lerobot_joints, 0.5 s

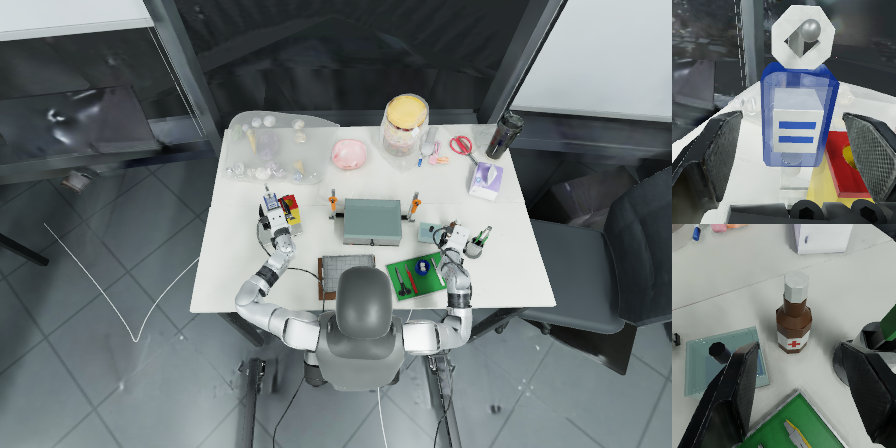R joints -22 -42 -12 -11 65 51 -38, 366 -313 111, 82 -32 -47, -36 -93 0, 51. L joints -40 64 -41 -1 -68 -10 54, 415 285 188, 92 40 0, 40 -92 1, 64. Camera -173 44 1160, 47 3 -88, 5 -100 -1
{"right_j1.pos": -21.8, "right_j2.pos": -41.9, "right_j3.pos": -12.0, "right_j4.pos": -10.8, "right_j5.pos": 64.6, "right_j6.pos": 50.5, "right_j7.pos": -37.9, "right_grip.pos": 60, "left_j1.pos": -40.1, "left_j2.pos": 64.1, "left_j3.pos": -41.5, "left_j4.pos": -1.1, "left_j5.pos": -67.7, "left_j6.pos": -9.9, "left_j7.pos": 53.7, "left_grip.pos": 75}

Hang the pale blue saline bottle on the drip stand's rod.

{"right_j1.pos": -21.8, "right_j2.pos": -41.9, "right_j3.pos": -12.0, "right_j4.pos": -10.8, "right_j5.pos": 64.6, "right_j6.pos": 50.5, "right_j7.pos": -37.9, "right_grip.pos": 60, "left_j1.pos": -30.4, "left_j2.pos": 70.3, "left_j3.pos": -41.8, "left_j4.pos": -21.5, "left_j5.pos": -63.8, "left_j6.pos": -12.4, "left_j7.pos": 67.8, "left_grip.pos": 77}
